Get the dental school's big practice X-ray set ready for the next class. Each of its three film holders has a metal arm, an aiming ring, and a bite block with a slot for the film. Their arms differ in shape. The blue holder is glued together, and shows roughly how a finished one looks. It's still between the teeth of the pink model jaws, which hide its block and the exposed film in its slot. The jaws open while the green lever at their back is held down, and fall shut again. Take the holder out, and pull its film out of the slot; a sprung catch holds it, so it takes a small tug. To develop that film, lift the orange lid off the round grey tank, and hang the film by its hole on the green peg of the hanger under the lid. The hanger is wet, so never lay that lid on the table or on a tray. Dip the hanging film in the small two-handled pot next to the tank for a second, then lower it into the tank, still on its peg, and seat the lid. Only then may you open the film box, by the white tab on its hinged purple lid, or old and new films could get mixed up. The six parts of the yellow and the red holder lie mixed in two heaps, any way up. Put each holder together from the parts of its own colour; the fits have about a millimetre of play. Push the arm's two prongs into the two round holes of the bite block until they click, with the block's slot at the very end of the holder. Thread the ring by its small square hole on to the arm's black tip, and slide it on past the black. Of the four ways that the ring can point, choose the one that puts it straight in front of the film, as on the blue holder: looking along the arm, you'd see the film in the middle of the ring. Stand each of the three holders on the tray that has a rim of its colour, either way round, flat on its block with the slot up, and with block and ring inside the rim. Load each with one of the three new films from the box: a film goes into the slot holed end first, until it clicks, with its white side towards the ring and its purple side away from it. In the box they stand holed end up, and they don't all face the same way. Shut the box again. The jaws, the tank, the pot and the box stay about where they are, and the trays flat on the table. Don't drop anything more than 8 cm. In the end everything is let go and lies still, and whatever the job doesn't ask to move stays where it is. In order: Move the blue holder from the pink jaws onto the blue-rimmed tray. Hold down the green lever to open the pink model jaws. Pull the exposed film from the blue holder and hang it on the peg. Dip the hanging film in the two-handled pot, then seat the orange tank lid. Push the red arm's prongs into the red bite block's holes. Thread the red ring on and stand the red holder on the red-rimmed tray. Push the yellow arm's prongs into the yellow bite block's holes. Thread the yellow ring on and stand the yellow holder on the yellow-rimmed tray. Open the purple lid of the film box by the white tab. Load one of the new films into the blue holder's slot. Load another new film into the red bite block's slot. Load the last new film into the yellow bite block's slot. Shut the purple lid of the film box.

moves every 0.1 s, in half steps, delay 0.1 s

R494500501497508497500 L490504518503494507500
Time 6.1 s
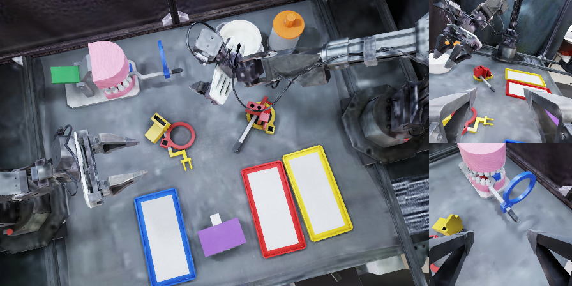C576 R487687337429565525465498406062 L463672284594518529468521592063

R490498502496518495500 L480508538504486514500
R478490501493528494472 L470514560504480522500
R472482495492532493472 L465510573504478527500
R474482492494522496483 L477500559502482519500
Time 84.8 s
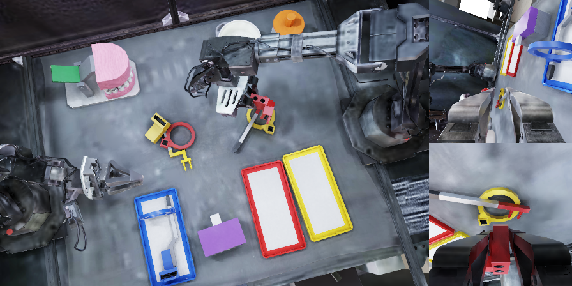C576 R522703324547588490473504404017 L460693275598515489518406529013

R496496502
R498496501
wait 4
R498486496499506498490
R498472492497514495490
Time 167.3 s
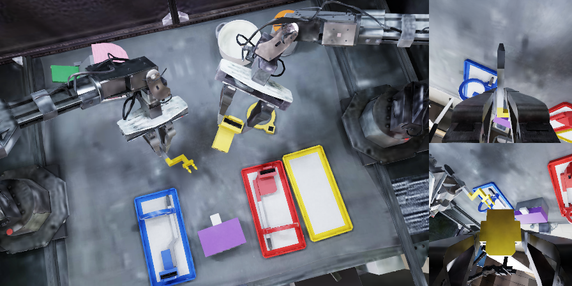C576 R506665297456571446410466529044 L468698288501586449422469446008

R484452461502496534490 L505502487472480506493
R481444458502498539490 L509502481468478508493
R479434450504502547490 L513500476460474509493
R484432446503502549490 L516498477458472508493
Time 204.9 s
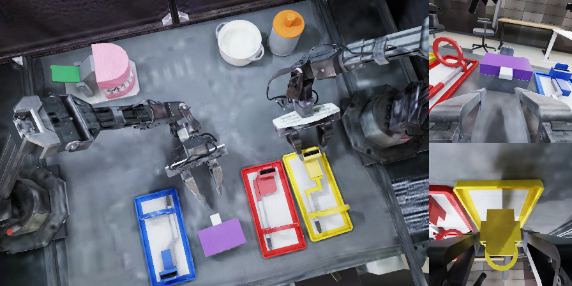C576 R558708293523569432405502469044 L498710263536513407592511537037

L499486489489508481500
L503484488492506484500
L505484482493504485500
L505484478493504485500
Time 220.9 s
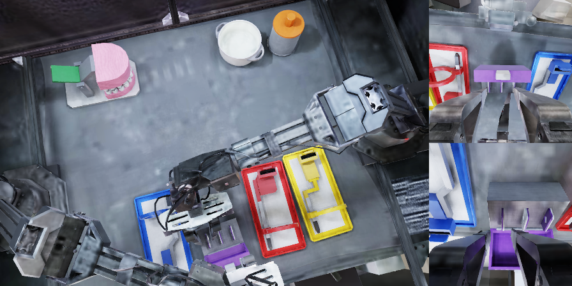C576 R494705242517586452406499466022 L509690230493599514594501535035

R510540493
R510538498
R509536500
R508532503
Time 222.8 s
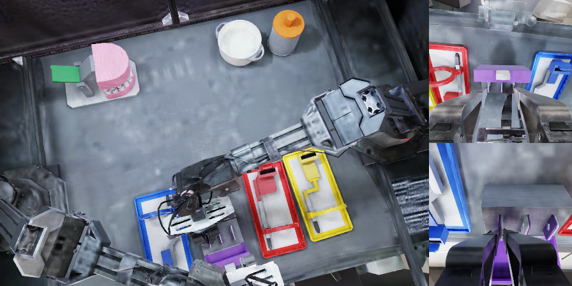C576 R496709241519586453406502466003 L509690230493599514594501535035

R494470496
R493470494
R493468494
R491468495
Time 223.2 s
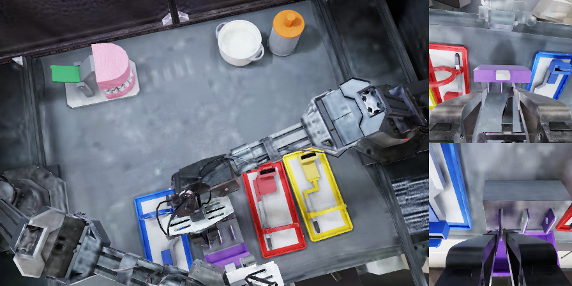C576 R496706241520586453406503466003 L509690230493599514594501535035

R491460495
R494452496
R494458496
R494466496
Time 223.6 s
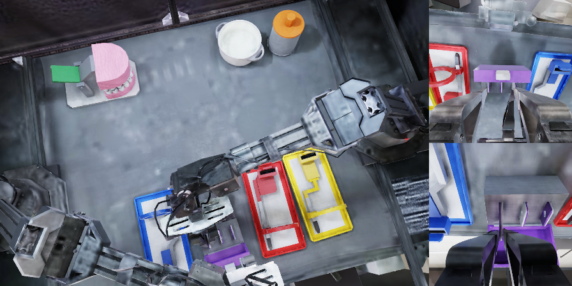C576 R495704241520586453406504466003 L509690230493599514594501535035

R494470496
R494472496498500505498
R494472496498500505498
R491470495498500505498
R494474496
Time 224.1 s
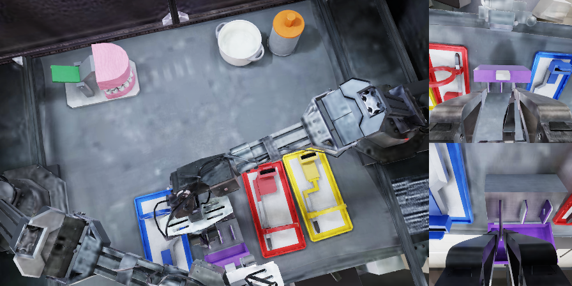C576 R495703241520586454406504466003 L509690230493599514594501535035

R497480497
R495484498
R496492500
hold
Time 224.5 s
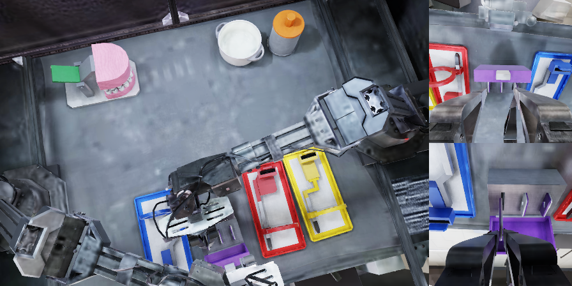C576 R495700240519586453406501465003 L509690230493599514594501535035

hold
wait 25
R490492502499502507498
R477482506495504513498
R469480528496506524498
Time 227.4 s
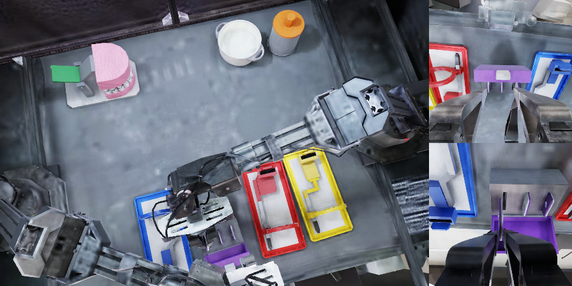C576 R493700240516586452406499466003 L509690230493599514594501535035

R464482547496506535498
R465494562500504542498
R468506570503504545498
R471516575507502545498
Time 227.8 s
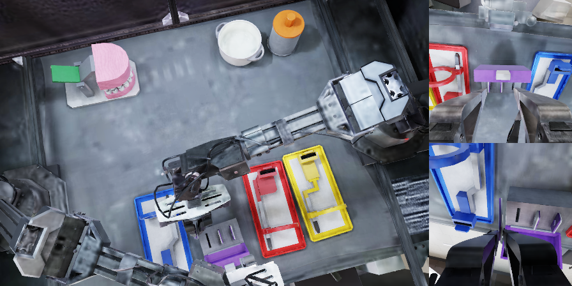C576 R487699249495587451408477468003 L509690230493599514594501535035

R473520576511502543498
R476524577514502544498
R479524578516502543498
R482524581519502542498
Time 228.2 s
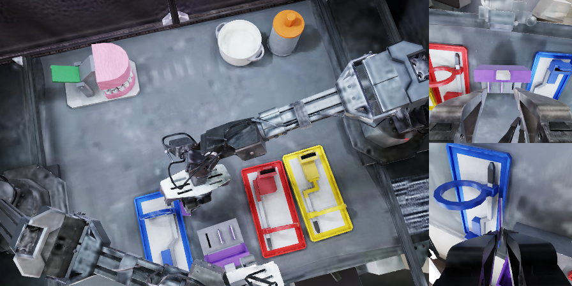C576 R483703262472586457417456466003 L509690230493599514594501535035

R485522582521502541498
R490524584525502539498
R492522583526502538498
R498522582527502536498
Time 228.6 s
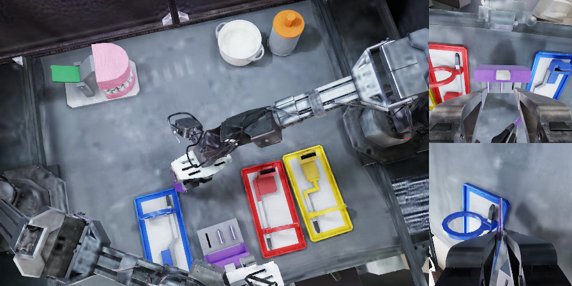C576 R481706276451582469429442460003 L509690230493599514594501535035

R501520583529502535498
R508520584531502534498 L499488516497498497500
R512518583533502533498 L497474528494496492500
R516516578531504530498 L495470555487492486500
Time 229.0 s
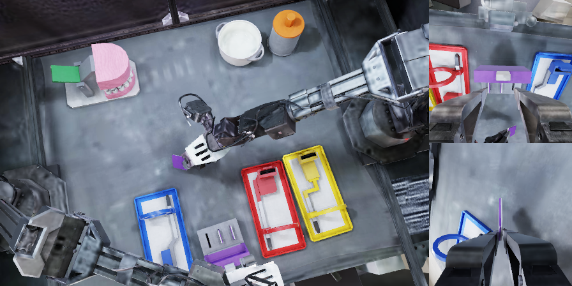C576 R481709290434574484441437450003 L509690230494599513594501535035

R517512571530504526498 L496470581482488480500
R516510554526500519498 L496478581483486482500
R520510548525500517498 L492486583481486482487
R523510549525502515498 L488492578480488481487
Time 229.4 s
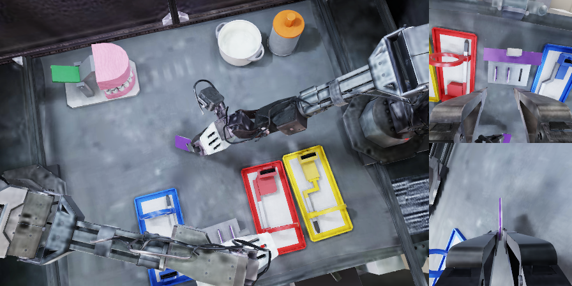C576 R483710299426567495448437442003 L509687241503600504591496540033

R523510551527502516498 L487494583480488481491
R527510554526504514498 L488496589480486481500
R531510552526504514498 L488500589480484481500
R532510551528504513498 L487500587480484481500
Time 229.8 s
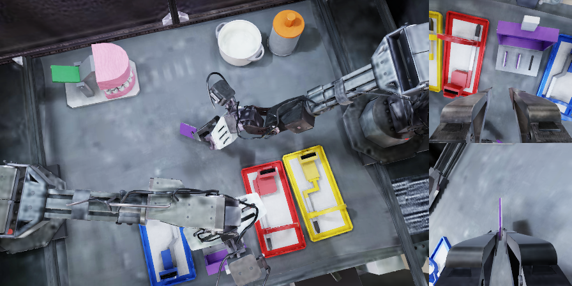C576 R487710309419558506453442433003 L507687257516598492587490548022

R533508549530504513498 L487502587480486481500
R537508547529504511498 L486504585480486481500
R539510546529504511498 L485506586480486481500
R530512532520502506498 L488504556485488487500
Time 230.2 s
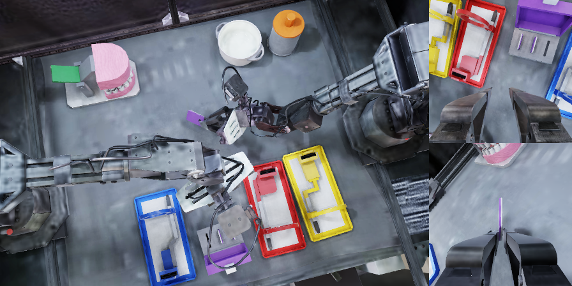C576 R492709316414548517457450425003 L506688272528594482582486555022

R532514531520502504498 L488504556486488489500
R540518534523502503498 L488504560483490486500
R544518539530504504498 L487506577481488482500
R534522526522502501498 L490504564486488489500
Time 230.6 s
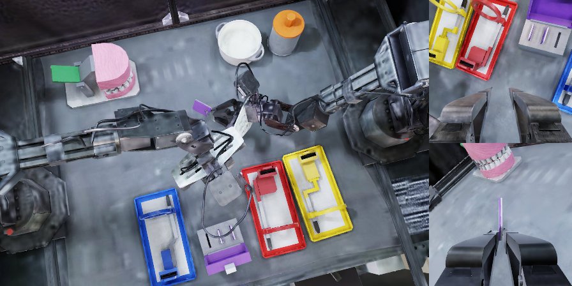C576 R496708322412540525458457420003 L505689282536590475579484560022

R538522524522504499498 L488504560486486489500
R546520529524504500498 L489508558483490486500
R553520533529504500498 L487510577479486483500
R554518532530504499498 L485514591477484484500
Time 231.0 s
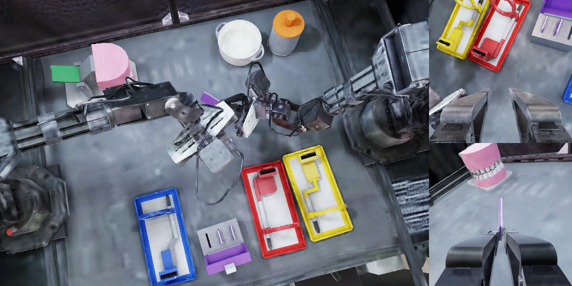C576 R502708326411533532457466416003 L504688293546584470574482565022

R557518533532506498498 L486520588477484484500
R556516531532506498498 L487522581477484484500
R556514527532506498498 L488524578475484485500
R555512523534504498498 L488524580475484483500
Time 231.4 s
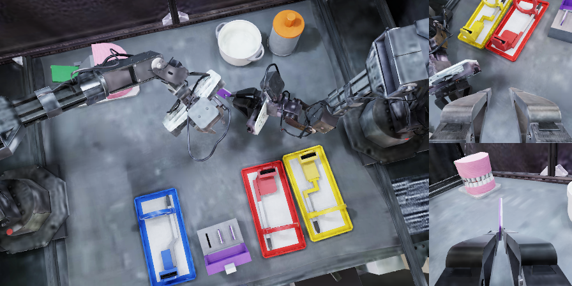C576 R509707332412524541454480414003 L502691308557575466566482573022

R552510518531502497498 L490520575477486484500
R544508510531500497498 L495512579478486481500
R540504506532500494498 L497510580478486481500
R534506502528498494498 L498508572481488482500
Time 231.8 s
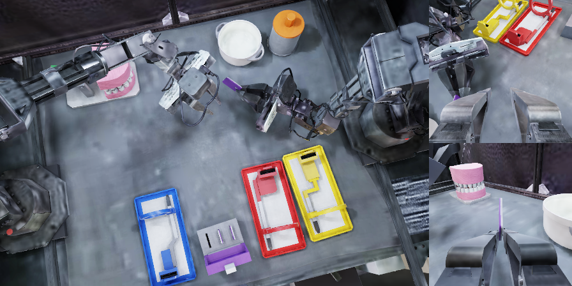C576 R515705335413514547452496412003 L501694321566564462560486579022

R523504498522496494498 L499508573481488482500
R516504497517496494498 L502508572480488481500
R514506498513496494498 L502506561482490484500
R514512498508496494498 L504506556484490485500
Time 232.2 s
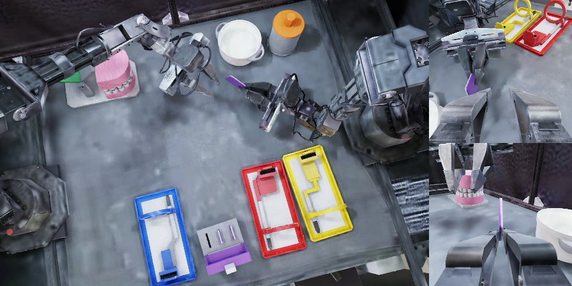C576 R516703335412508547453504412003 L501696332574554460553489584022

R514516496504498494498 L507506548487492486500
R514518498503498492498 L508504541487492486500
R513520499503498492498 L506502537489492490500
R513520499503498492498 L504500527492494493500
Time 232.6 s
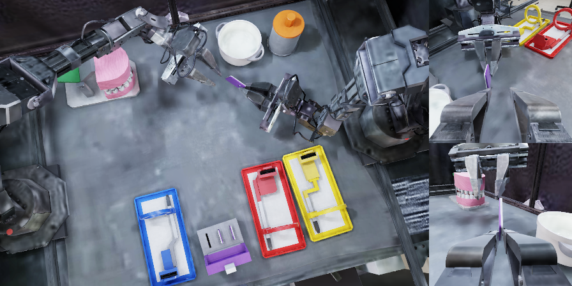C576 R516703335412508547454505412003 L502698338579546460549492587022

R511514499502500495498 L507500519495496494500
R507508501 L511502515495496494500
R504504500 L513502514495496494500
L512504512495496494500
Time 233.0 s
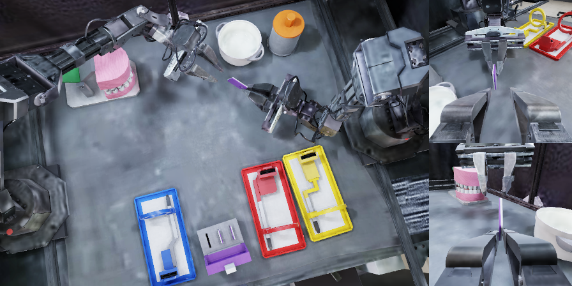C576 R517704335412510547454507412003 L503699341580544460548493588022

L514502511495496494500
L511502510495496494500
L507500506496498495500
L504496505
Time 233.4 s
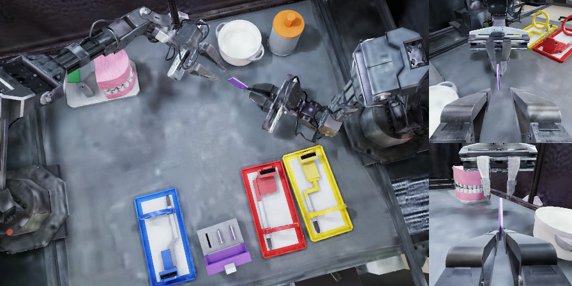C576 R518705335412510547454507412003 L505700342582541460546494588022

L503494503
L503494503
L501494502
L501496502
